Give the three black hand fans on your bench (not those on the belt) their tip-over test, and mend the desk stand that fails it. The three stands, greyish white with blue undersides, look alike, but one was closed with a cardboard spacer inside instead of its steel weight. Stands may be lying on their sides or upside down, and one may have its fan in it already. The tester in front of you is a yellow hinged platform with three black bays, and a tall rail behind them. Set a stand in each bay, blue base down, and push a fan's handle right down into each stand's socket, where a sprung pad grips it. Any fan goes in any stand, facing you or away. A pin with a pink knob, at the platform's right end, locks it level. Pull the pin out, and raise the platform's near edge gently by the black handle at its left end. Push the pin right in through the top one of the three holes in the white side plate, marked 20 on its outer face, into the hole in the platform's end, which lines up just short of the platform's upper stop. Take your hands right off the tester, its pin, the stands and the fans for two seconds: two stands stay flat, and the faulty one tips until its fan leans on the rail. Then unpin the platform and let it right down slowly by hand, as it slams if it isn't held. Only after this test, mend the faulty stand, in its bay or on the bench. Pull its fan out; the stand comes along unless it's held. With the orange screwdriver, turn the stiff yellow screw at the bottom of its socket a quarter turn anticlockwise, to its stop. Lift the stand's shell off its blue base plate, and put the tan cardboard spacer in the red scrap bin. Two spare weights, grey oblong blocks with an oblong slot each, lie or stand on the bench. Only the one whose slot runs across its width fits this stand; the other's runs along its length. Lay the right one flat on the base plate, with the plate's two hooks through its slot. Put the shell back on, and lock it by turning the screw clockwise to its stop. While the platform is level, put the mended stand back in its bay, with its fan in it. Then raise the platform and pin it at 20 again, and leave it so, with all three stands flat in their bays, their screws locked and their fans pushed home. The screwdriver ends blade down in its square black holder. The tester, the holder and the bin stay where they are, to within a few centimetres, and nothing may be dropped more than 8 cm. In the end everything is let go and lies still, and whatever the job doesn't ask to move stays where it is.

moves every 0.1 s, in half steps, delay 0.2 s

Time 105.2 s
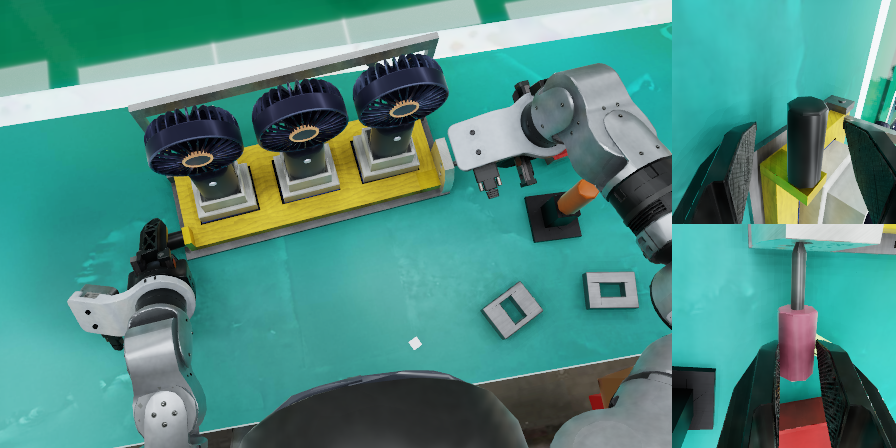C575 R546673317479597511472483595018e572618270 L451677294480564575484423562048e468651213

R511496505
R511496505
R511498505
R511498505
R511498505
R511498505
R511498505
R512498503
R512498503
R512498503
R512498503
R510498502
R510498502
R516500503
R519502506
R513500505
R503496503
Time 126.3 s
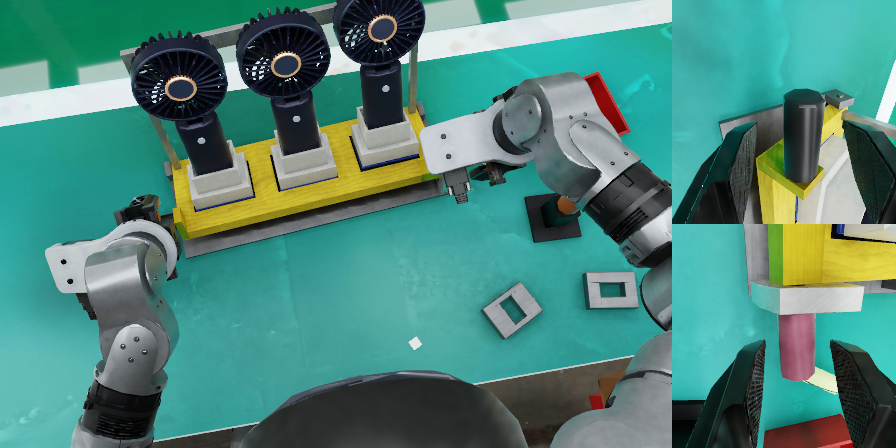C575 R539673315479597512476483596035e571620271 L451670297488585551479448583047e452645231

R500504498 L491502496
R500504498 L493502496
R498504498 L493502496
R498504498 L491502496
R498504498 L493502496
R498504498 L493502496
R498504498 L491502496
L491502496
L493502496
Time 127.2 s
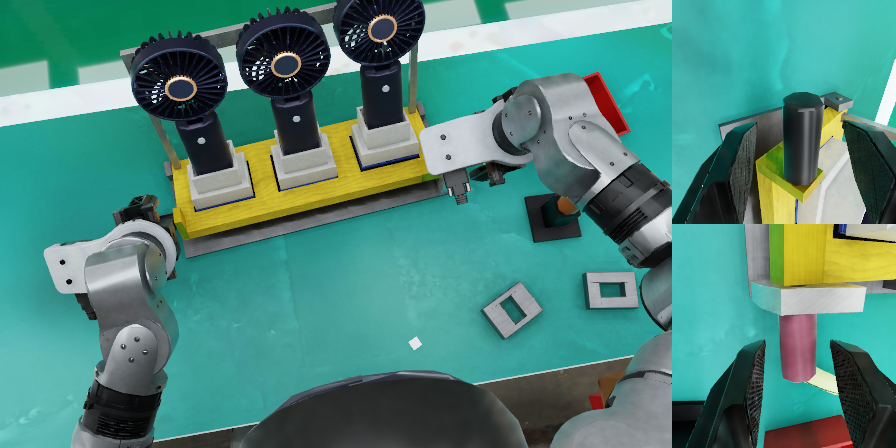C575 R539673315479597512476483596035e571620271 L451670297487585551479448583047e452645231

L491502496
L491502496
R500500500498500502465 L493502496498498502460
R500500500498502502465 L491502496498498502460
R500500500498502502479 L491502496498498502466
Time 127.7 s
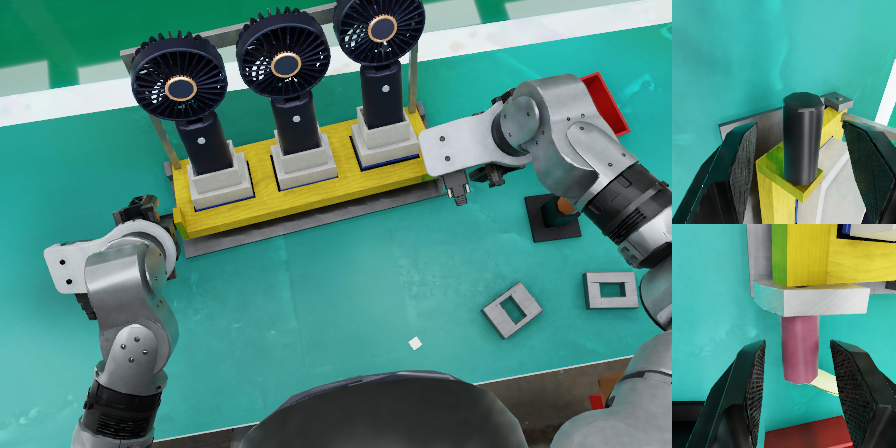C575 R539673315479597512476483596028e571620271 L451670297487585551479448583040e452645231

R500500500500502500482 L492500498500498502482
R500500500500502500482 L490500498500498502482
R500500500500500502482 L490500498500498502482
L489490506501498504490
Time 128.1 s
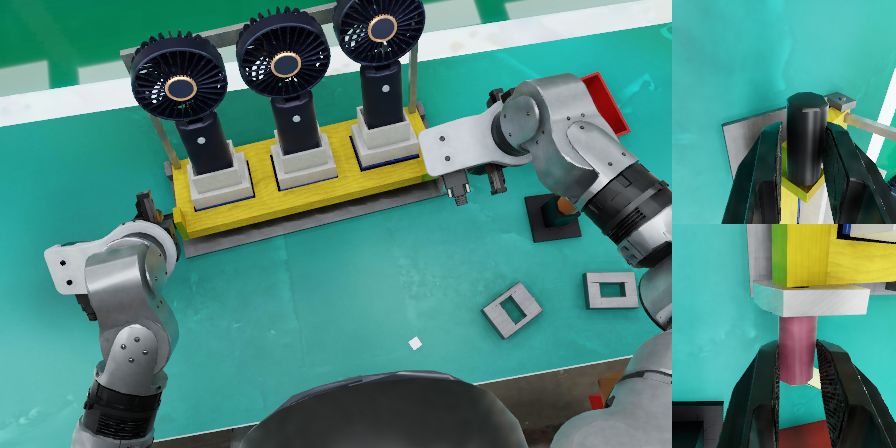C575 R539673315479597512476483596019e571620271 L451670296488586550479448583018e452645231

L487480512503498505490
R508500502 L487480512503498505490
R516500503 L488482510505498505490e513506505
R531500507 L488484510507500506490e518510502
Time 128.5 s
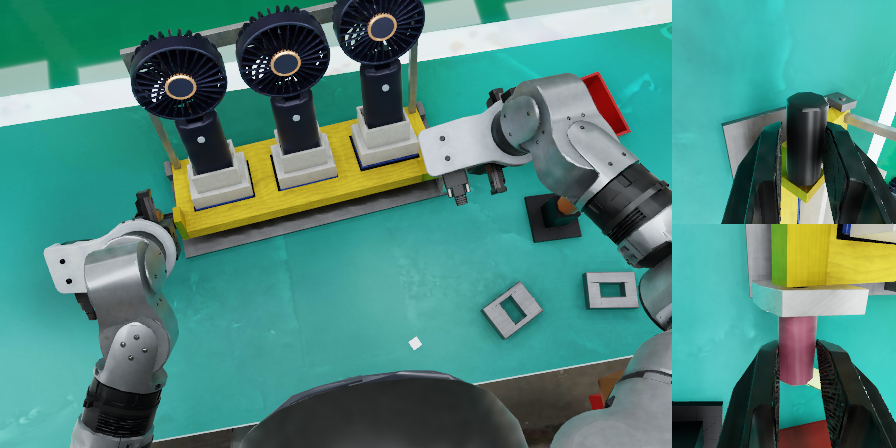C575 R539673315479597512475483595019e571620271 L451670297488586549479449584018e452645231

R543500509 L488484510507500504490
R547500510 L488484510511500506490
R545500510 L488486510515498507490
R532506505498504502490 L488488508521498509490
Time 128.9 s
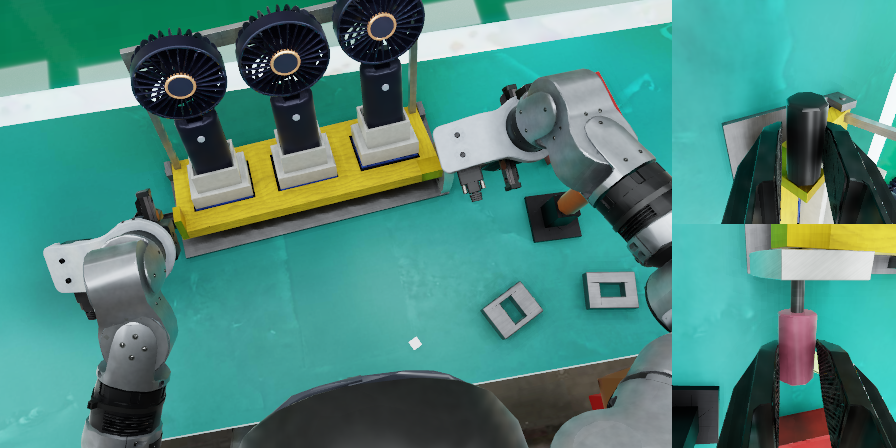C575 R543673317479597512475483595019e572619270 L451670296488586549479449584018e454647231

R516512501499504506490 L488488508525498509490e524514475
R504516499498504508490 L488488508526498510490e527514471
R498518498498504510490 L488486508526498512490
R497516497498504510490 L490486510526500512490
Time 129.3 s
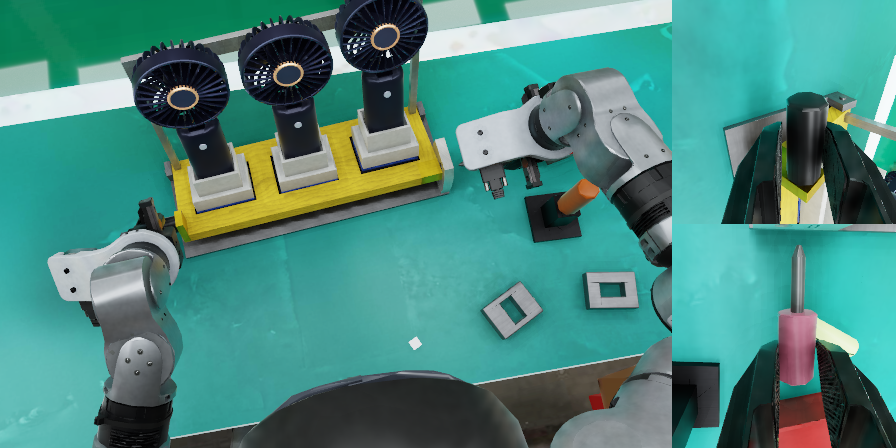C575 R549675317479597511476484596019e572619270 L451672296487582555480443580018e456648227

R498516498498504510490 L490484510526500512490
R498516498500502510490 L490484510528500512490
R498518498500502510490 L490482510528500512490e528508475
R496510499498502508490 L489480512528500512490e529508478
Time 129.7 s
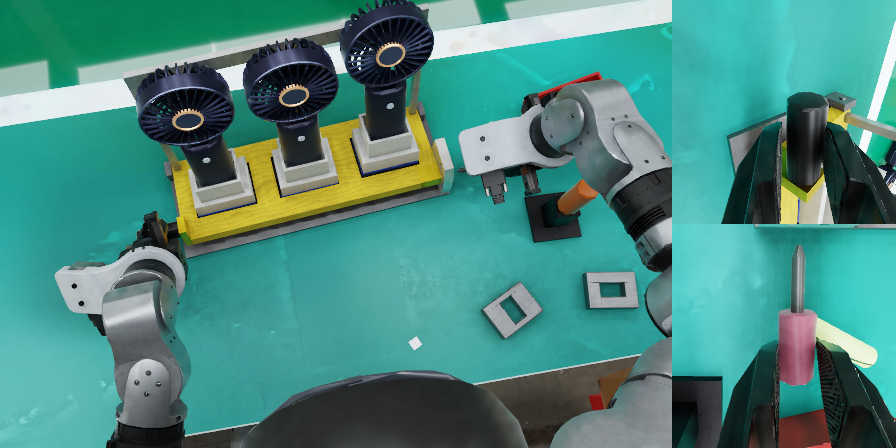C575 R549679316475596510478484596019e572621269 L451673295485576563481435574018e460650221

R492502500499502506490 L489478512526498512490
R490498500 L489476514526500512490
R487496501 L489476514526500512490
R486496499 L489478514523500509490
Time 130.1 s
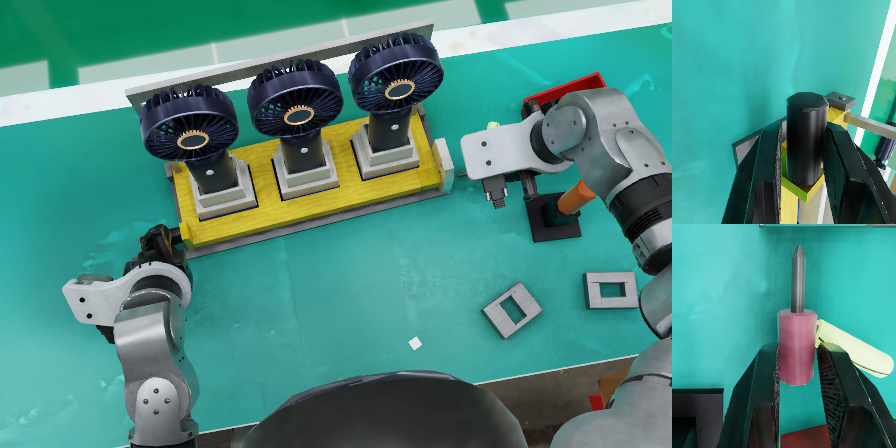C575 R549681316473596510479484596019e571622269 L452675294483570570483428567018e465651217

R484496497 L489480512519500508490
R482498496 L490486508513500507490e515502497
R482498498 L492490507509500506490e517502498
R488498499 L491494502505500505490
